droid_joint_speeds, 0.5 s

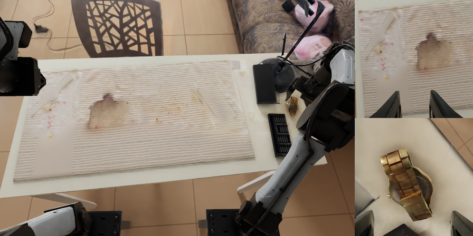R joints -32 142 127 -79 0 9, 389 -478 43, -6 4 -100, -67 -74 1, 71. L joints 13 78 100 -83 6 11, 282 278 323, 50 1 -87, 1 -100 0, 29. Camera 3 -2 728, 43 -5 -90, -2 -100 5

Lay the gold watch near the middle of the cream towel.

[0.00, 0.01, -0.16, 0.17, 0.00, 0.00, 0.27, 0.00, 0.00, 0.00, 0.00, 0.00, 0.00, 0.69]
